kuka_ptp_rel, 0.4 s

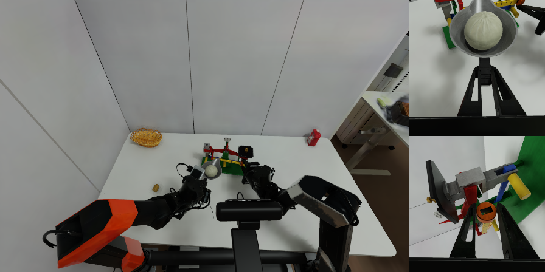R joints 44 113 -35 -60 -23 111, 368 -69 101, 91 32 -27, -32 14 -94, 24. L joints -56 84 -34 -18 24 -15, 240 100 138, 78 -38 -49, -44 -90 0, 13. Camera -125 74 773, 70 4 -71, 5 -100 -1

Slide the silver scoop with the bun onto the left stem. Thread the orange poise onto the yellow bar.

R: PTP_REL {A1 0.53, A2 0.35, A3 -1.17, A4 0.83, A5 -0.58, A6 0.14}
R: GRIP(0.0)
L: GRIP(0.0)
